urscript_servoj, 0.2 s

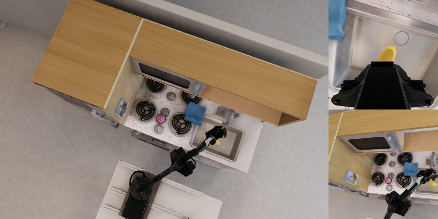R joints -36 51 -19 1 57 -51, 353 -256 103, 1 0 -100, 24 -97 0, 24. Camera 171 -56 1433, 16 6 -98, 33 -94 -1
servoj([-0.6251, 0.8944, -0.3270, 0.0215, 0.9883, -0.8845])
rq_move(133)

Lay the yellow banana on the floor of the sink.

servoj([-0.6341, 1.0303, -0.3685, 0.0241, 0.9050, -0.8918])
rq_move(255)
